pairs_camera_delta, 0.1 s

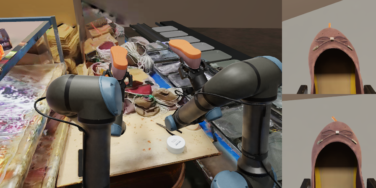R 225 -179 1030, -34 -90 27, -93 29 -21, 70. L -106 -130 992, 3 -95 32, -96 -12 -27, 70. Camera 910, 0 -84 -54

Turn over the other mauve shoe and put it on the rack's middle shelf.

R: position x=+0 y=+1 z=+0 rotation rx=-1.9 ry=-4.2 rz=+6.5 grip=-40 | L: position x=+1 y=+0 z=+1 rotation rx=-0.5 ry=+19.0 rz=-6.3 grip=-41
